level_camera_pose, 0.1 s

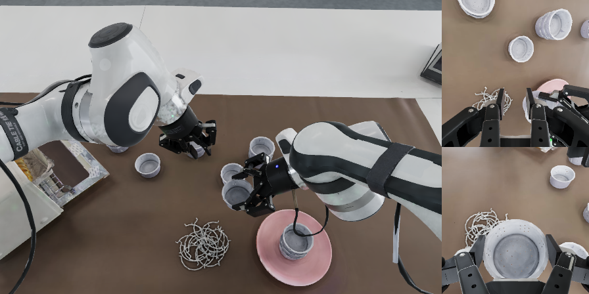R 45 630 296, -73 69 0, 3 2 100, 76. L -37 570 375, 34 94 3, 94 -35 6, 32. Camera 792, 1 83 56, 100 -2 0
R511658324427569500503502600076 L491643344534594503594465506032

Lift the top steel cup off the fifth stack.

R523657318426567500503502600036 L500648355532595502594468506032
